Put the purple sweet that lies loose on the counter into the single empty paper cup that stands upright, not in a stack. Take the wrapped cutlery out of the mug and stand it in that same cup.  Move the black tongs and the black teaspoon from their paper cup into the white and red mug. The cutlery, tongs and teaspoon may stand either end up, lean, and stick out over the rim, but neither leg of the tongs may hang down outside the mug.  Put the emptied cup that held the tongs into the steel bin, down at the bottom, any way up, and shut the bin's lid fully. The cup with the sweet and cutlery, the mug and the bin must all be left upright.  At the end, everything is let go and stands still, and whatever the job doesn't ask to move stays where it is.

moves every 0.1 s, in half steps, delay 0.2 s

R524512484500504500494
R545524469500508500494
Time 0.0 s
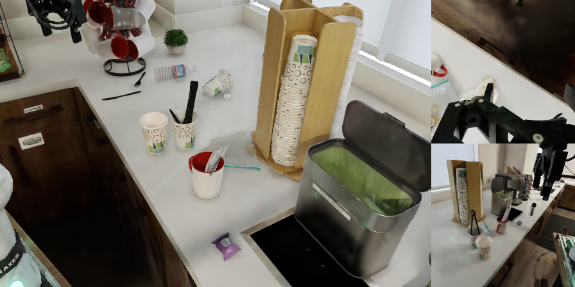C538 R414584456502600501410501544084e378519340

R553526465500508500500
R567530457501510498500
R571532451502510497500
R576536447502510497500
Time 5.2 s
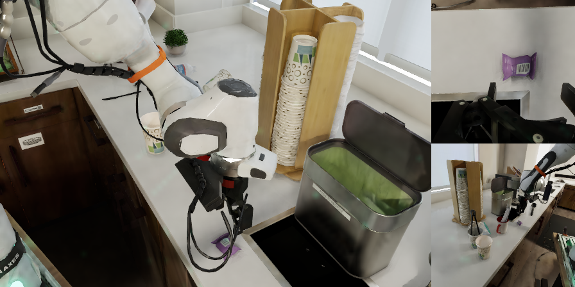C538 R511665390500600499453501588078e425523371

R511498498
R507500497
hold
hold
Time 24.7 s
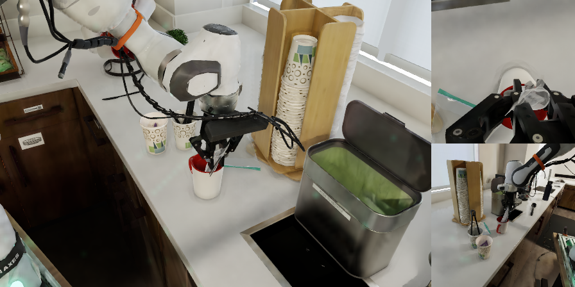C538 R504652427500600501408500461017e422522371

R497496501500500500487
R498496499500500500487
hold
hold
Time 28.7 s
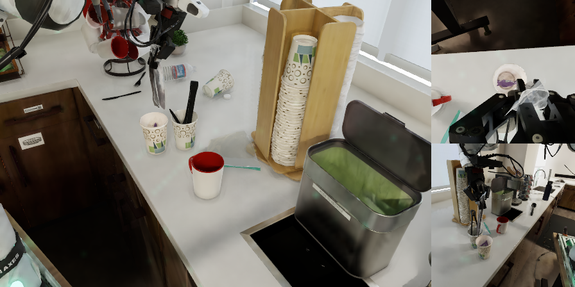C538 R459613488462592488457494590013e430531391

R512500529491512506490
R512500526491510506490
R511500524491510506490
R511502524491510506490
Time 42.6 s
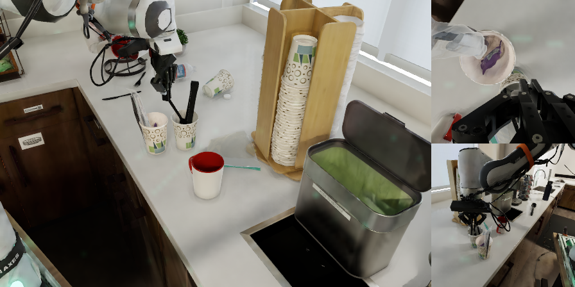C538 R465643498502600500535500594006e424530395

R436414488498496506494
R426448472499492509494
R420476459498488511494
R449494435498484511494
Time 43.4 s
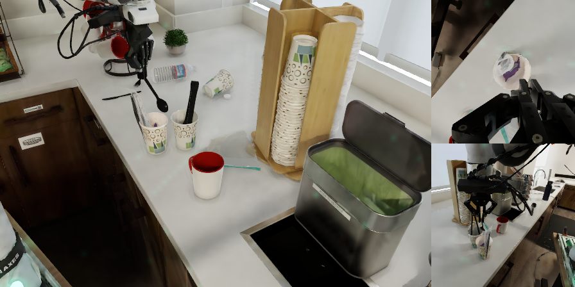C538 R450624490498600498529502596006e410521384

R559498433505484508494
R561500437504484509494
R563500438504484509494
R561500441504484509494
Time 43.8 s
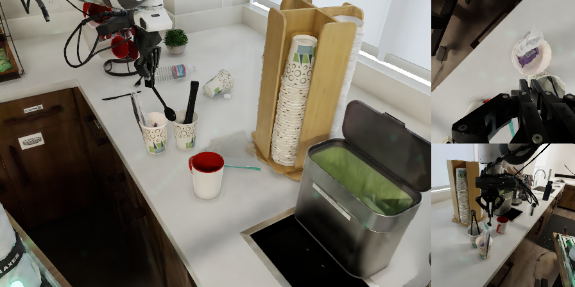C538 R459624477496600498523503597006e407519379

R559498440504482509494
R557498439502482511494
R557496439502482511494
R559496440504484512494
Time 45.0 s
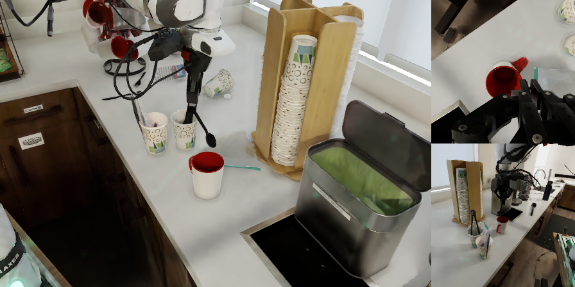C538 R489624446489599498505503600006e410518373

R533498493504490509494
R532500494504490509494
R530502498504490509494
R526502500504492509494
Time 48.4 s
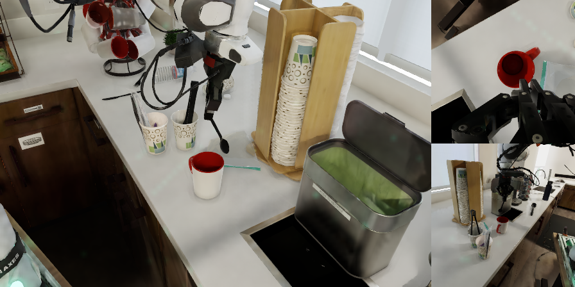C538 R499624439483599499496500600006e417520373

hold
R476514501
R448528500
R441532500
R451554500
R469570500
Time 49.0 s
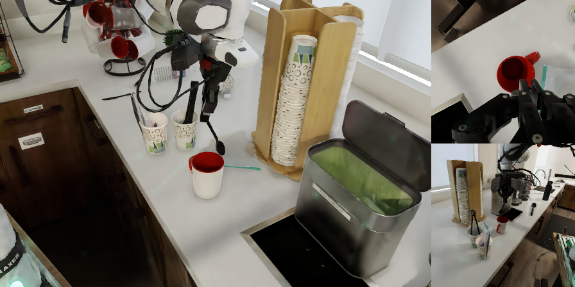C538 R495626439482598499496500600006e416520373

R483580501
R492590502
R498596506
R504596509
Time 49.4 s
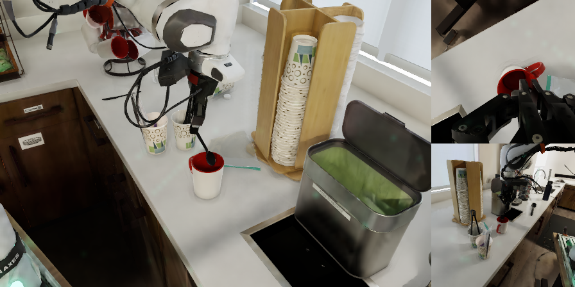C538 R489635438483599499496500600006e414519373

R507586511
R507574511
R510558511
R511548509
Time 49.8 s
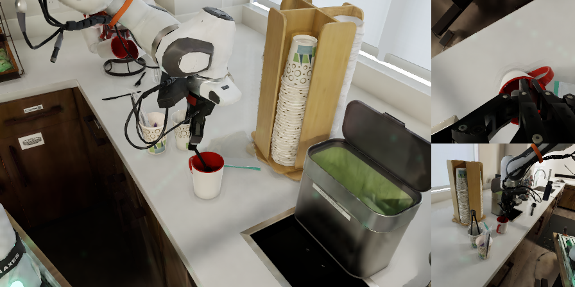C538 R488648438482598500497499600006e419521374

R509534508496498495530
R509522508496498495530
R509514508496498495528
R507510507498498496519
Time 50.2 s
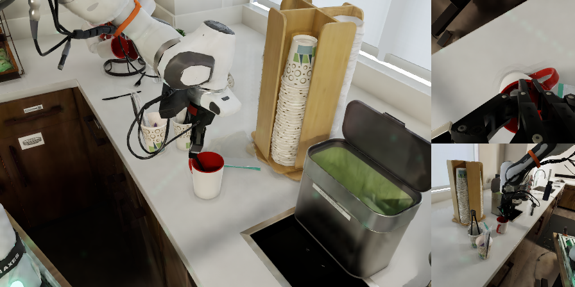C538 R488653438482598501498499600012e422522375

R507510507497498498510
R508510505
R508510505
R507508507
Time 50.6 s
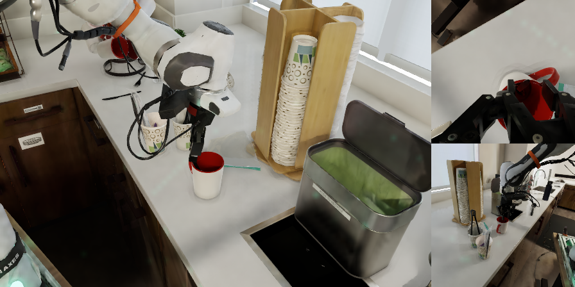C538 R489654438483599500497499600036e422523376

R508504505
R508500503
R506498502
R503498499
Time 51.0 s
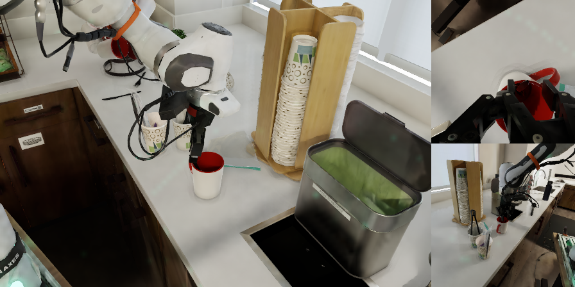C538 R489655439484599499497501600036e423523376

hold
R497472501
R496446502
R494414525499500497505
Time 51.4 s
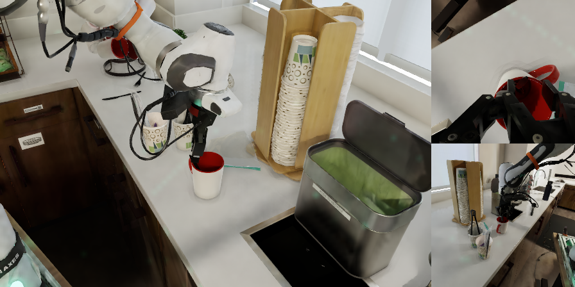C538 R490655439484599499497500600036e424523377

R489388543500500496505
R482374569500500493508
R476370587501498491500
R475388588501498491505
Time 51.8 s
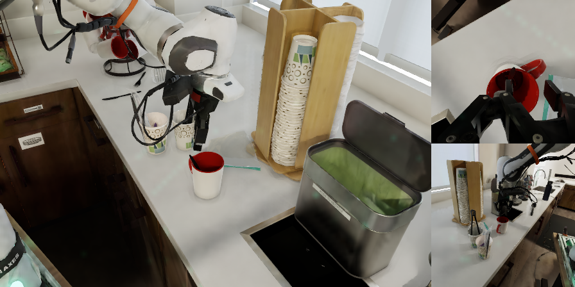C538 R491648442485599499497500600041e422522376

R479406582498498492500
R484430575497500493514
R488446575499500494512
R491456575498500496510
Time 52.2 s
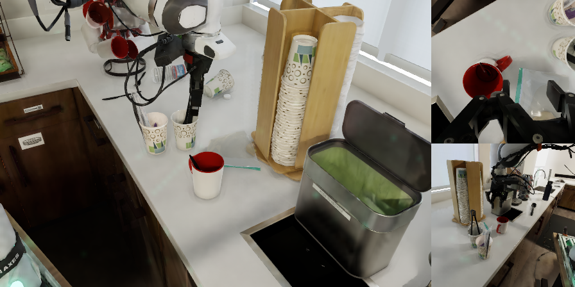C538 R489628458492600500496499600049e416521377

R491470582498498496500
R491478589
R492486592499498497500
R493492586
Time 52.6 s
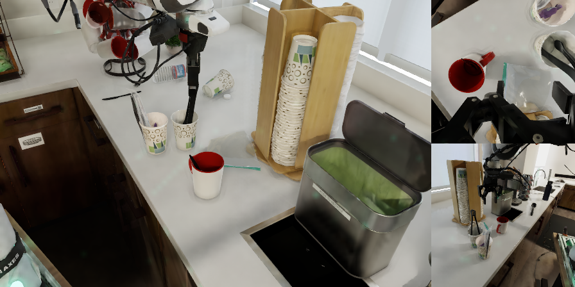C538 R487621470496600500495500600060e417522380

R495498575498500499500
R495500563
R497500546
R495500537499500502500
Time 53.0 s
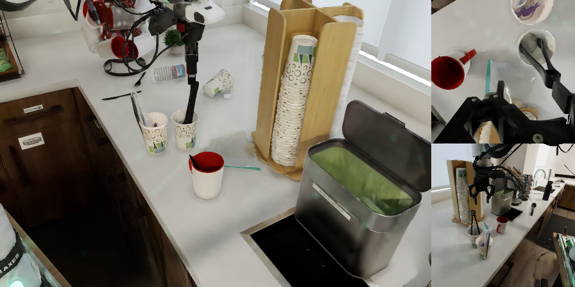C538 R487620482499600500495500600060e421525385

R496498533
R493496529
R493496526499498502500
R492496523
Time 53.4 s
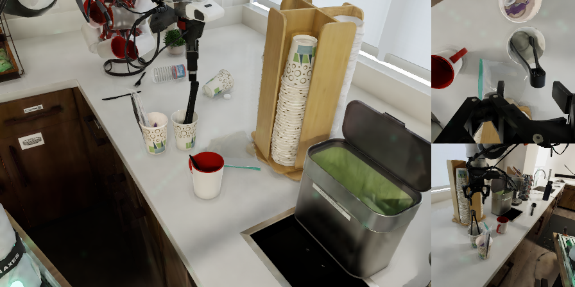C538 R487620488500600500495500600060e424527388

R491498522
R491498522499498502500
R491498518
R493496512
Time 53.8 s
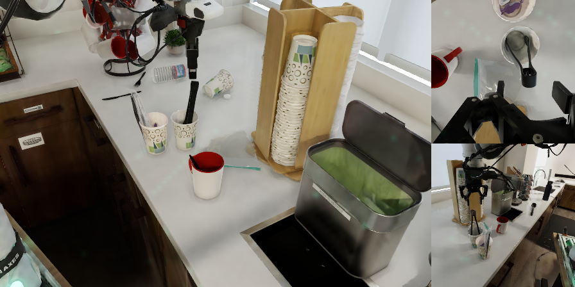C538 R487621491501600500495500600060e426528390

R493496507
R493494503
R492494502e495500504
R492494502
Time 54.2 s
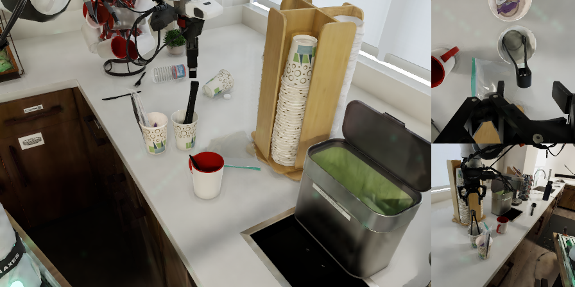C538 R487621493501600500495500600060e426529391

R492496502
R493496500
hold
hold
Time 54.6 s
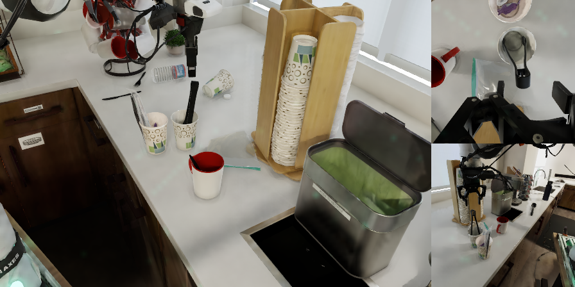C538 R486620493501600499494501600060e426529391

hold
hold
hold
hold
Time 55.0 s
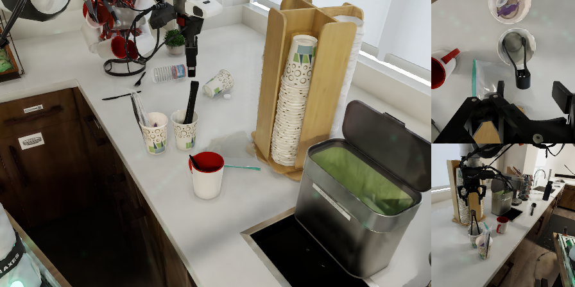C538 R486620493500600499495501600060e426530392

hold
hold
hold
hold
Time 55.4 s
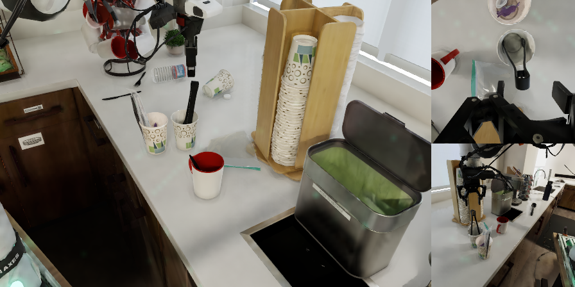C538 R486620493500600500494500600060e426530392

hold
R504528500501504498500
R506558502
R507570504501506498500
R506592506501506498500
R505602508501506498500
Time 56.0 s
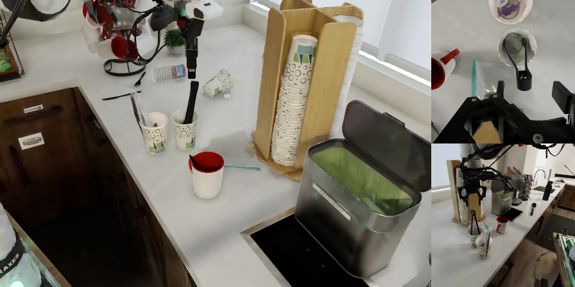C538 R486623492499600499494501600060e426530392

R505598508500506496500
R506580506500504496500
R506562506500504493500
R507542504500504493500
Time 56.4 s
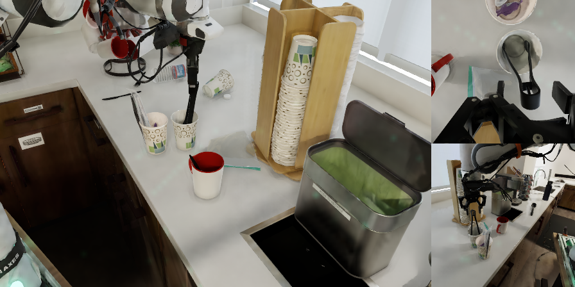C538 R486635493498600499495500600060e429532394

R505532503500504493500
R505522503502504494500
R505516503502504494500
R505514503502504494460
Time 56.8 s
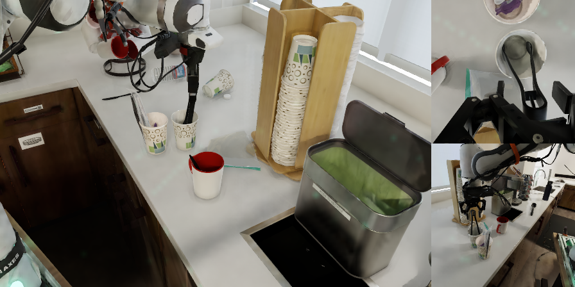C538 R486641493497600499495501600060e431534395

R505514503502504494460
R505514503502504494460
R503514502500504493460
R502512501499502494463
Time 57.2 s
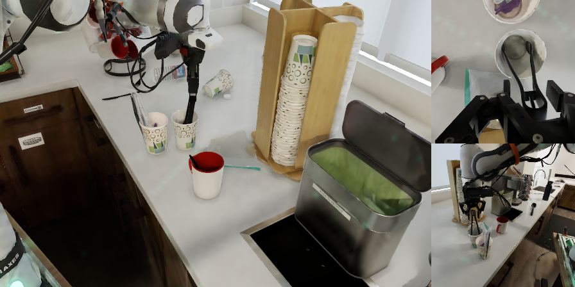C538 R486641493498600500496500600042e431534396

R500508500499502497472
R496510500500500500475
R497510498500500500476
R497510498500500500476
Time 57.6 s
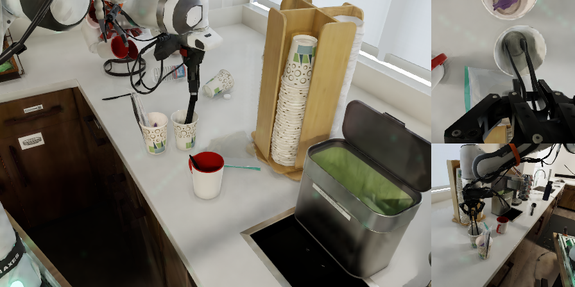C538 R487642493500600500497500600024e431534396

R497510498
R497510498
R497510498
R497510498
R496484500
R496458500
R496414500
R497374498
R496344495
R494332491
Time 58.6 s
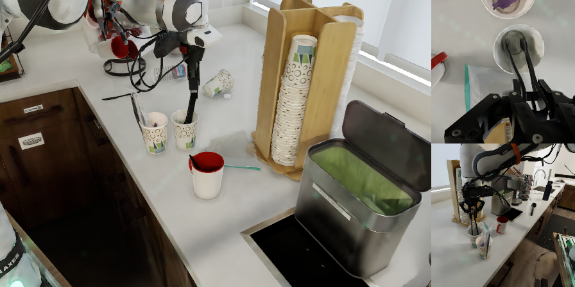C538 R488638494501600500497500600024e430533395

R498356470
R504384448500498507490
R512428425500498507490
R519460410500496507490
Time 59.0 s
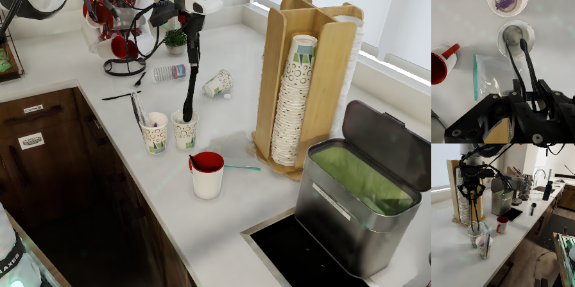C538 R488616492504600499498501600024e425529391

R517482402500496507490
R513492397500494507490
R511492396501494506490
R511488400503494502490
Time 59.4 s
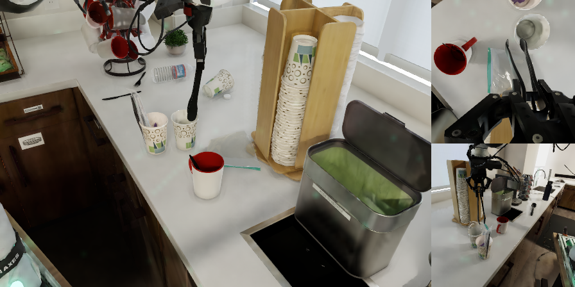C538 R493611481503600499499501600024e422525385

R511488400504496500490
R511488400504496500490
R510488402504496500490
R510488405504494500490
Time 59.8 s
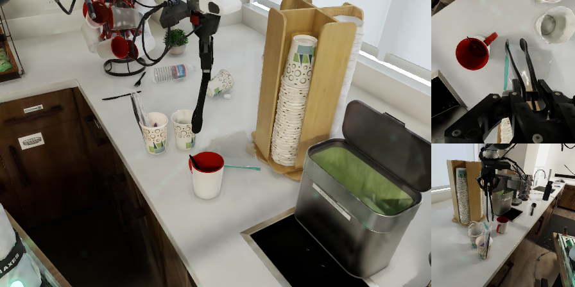C538 R497611468502600498499502600024e418522380

R510490414504494500490
R508490424506494502490
R503490438506494502490
R500490455506496502490
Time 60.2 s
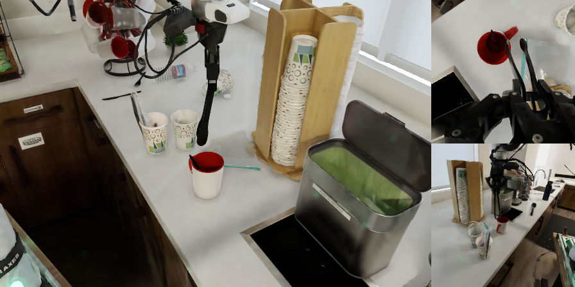C538 R502611452503600497499503600024e413519375

R498490466506496502490
R497490472504494500490
R496488476504494500490
R498488477503494502490
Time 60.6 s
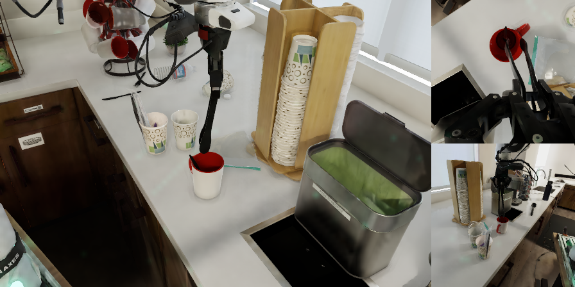C538 R503611445503600498499502600024e411518372

R499488478505496503490
R499488478506496502490
R499490478506496502490
R496490483506494502490
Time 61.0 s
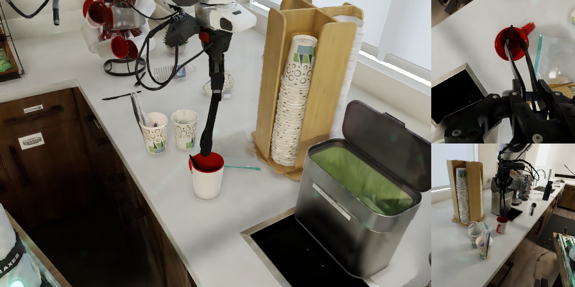C538 R504611442503600497499503600024e410518371

R494488491506494502490
R493488496503494502490
R491488499503496502490
R493488500503496502490
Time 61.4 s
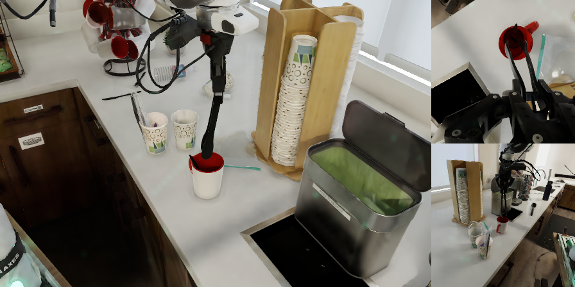C538 R505611439503600498499502600024e409518370

R493488500503496502490
R494490498503496502490
R495492497
R495496497
R494500498
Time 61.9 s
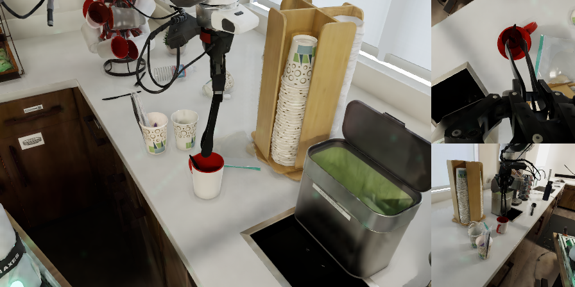C538 R504610440503600499497501600024e408518370

R496502500
hold
hold
hold
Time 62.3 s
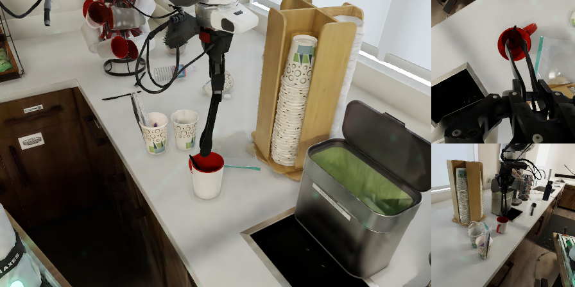C538 R504610439502600500497500600024e408517370

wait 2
R501522503
R502544504
R502566504
R507580507
R509588508
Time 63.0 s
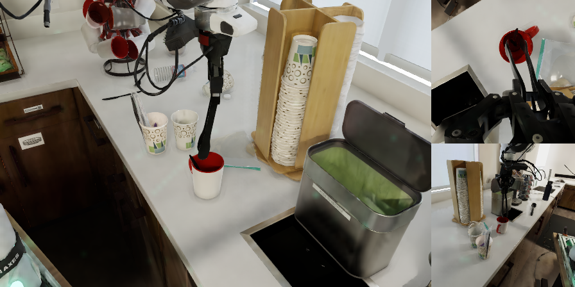C538 R503612439501600499497501600024e408518370

R512588507
R512586507
R512586507
R513582506
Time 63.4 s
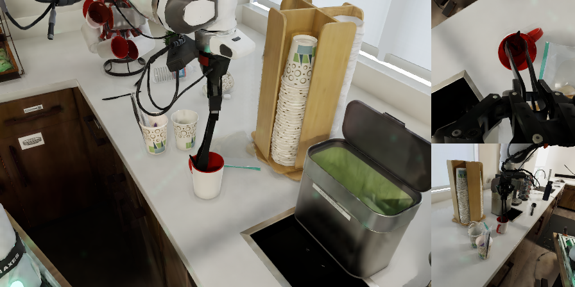C538 R502624439500600499496501600024e411518371

R513580506
R514566504
R514554504499502494490
R514544504499502494490
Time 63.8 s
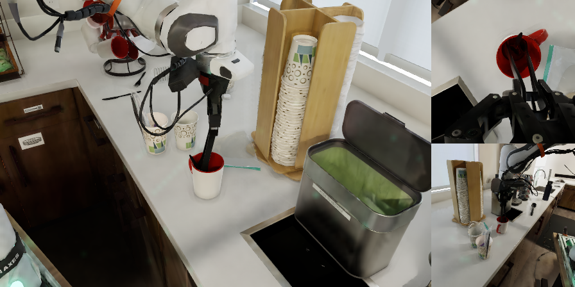C538 R502635439499600500496500600024e415520373

R512540503499502494490
R512530503497502493536
R512522503497502493536
R512514503497502493535
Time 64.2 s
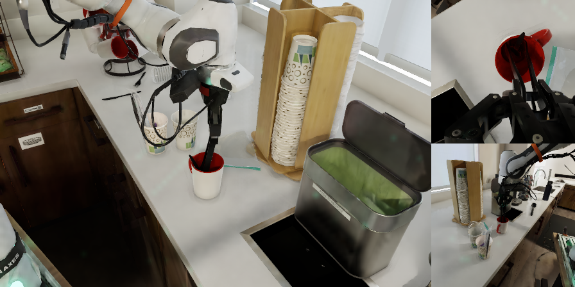C538 R502641439499600501496499600024e418521374

R511510505499502494527
R511510505499502494518
R511510505499502494509
R507510504
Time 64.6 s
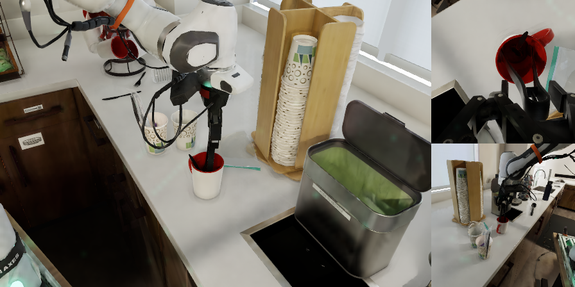C538 R503642439500600500496500600055e419521375

R504508505
R501504503
hold
hold
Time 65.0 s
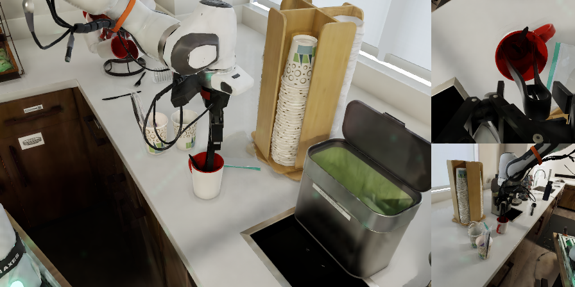C538 R504644439502600500497500600060e420521375

hold
hold
R500472500
R501444498
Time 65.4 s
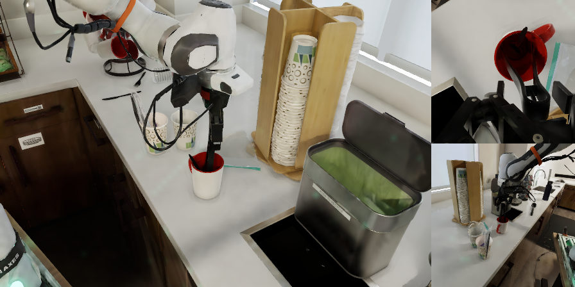C538 R504644440502600500497500600060e420521375

R500406500
R497376498
R488368516500502500493
R476372534500504500493
